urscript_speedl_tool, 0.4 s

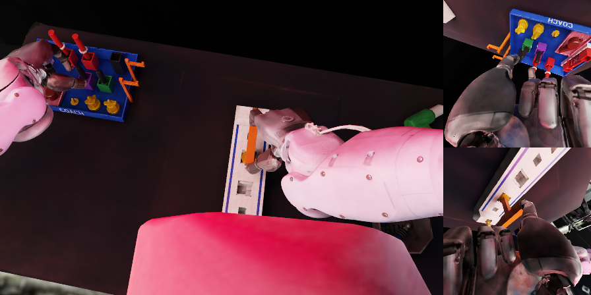R 70 671 238, -16 99 2, -16 0 -99, 73, tips -61 -48 201, -61 -137 202, -28 -75 101, -8 -76 93, 11 -84 84. L -301 655 391, 25 94 21, -68 2 73, 35, tips -50 73 196, -47 116 195, -28 79 96, -7 80 91, 13 87 82. Camera 790, 0 94 34, 100 0 0

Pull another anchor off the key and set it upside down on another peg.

speedl(in_tool([0.001, -0.001, 0.007, 0.00, 0.00, 0.00]), a=5) # right
rq_move(173) # right
set_thumb([0.000, 0.000, 0.000]) # right
set_index([0.000, 0.000, 0.000]) # right
set_middle([0.000, 0.000, 0.000]) # right
set_ring([0.000, 0.000, 0.000]) # right
set_little([0.000, 0.000, 0.000]) # right
speedl(in_tool([0.000, 0.000, 0.000, 0.00, 0.00, 0.00]), a=5) # left
rq_move(159) # left
set_thumb([0.000, 0.000, 0.000]) # left
set_index([0.000, 0.000, 0.000]) # left
set_middle([0.000, 0.000, 0.000]) # left
set_ring([0.000, 0.000, 0.000]) # left
set_little([0.000, 0.000, 0.000]) # left
